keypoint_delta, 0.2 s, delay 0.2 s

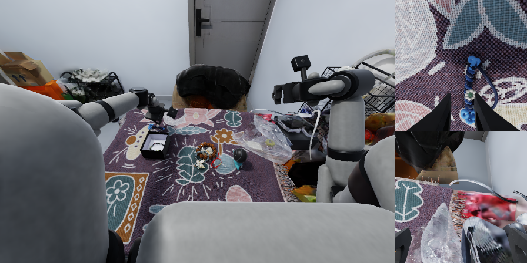R 345 286 484, 8 57 82, 99 -16 2, 89. L -207 497 558, -2 98 18, -19 18 -97, 21. Base. Camera 551, 0 72 70, 100 0 0

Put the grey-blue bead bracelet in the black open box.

R500500500500500500500500500 L532456478505501492507500501 B500500500
